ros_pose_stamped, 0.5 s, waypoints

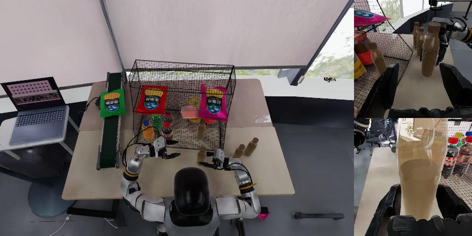R 251 -77 144, 28 94 -19, 96 -29 -1, 43. L 269 38 234, 18 -97 -19, -98 -18 -2, 54. Camera -156 47 1129, 55 -1 -83, -4 -100 -1
right_pose: {position: {x: 0.2512, y: -0.0767, z: 0.1437}, orientation: {x: -0.622, y: -0.457, z: -0.509, w: 0.382}}
right_gripper: {position: 0.0425}
left_pose: {position: {x: 0.2694, y: 0.0378, z: 0.2336}, orientation: {x: 0.586, y: -0.500, z: 0.494, w: 0.403}}
left_gripper: {position: 0.0537}

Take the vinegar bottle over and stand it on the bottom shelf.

right_pose: {position: {x: 0.2563, y: -0.0333, z: 0.1507}, orientation: {x: -0.580, y: -0.504, z: -0.476, w: 0.427}}
right_gripper: {position: 0.0000}
left_pose: {position: {x: 0.2621, y: 0.0319, z: 0.2535}, orientation: {x: 0.571, y: -0.512, z: 0.477, w: 0.429}}
left_gripper: {position: 0.0517}
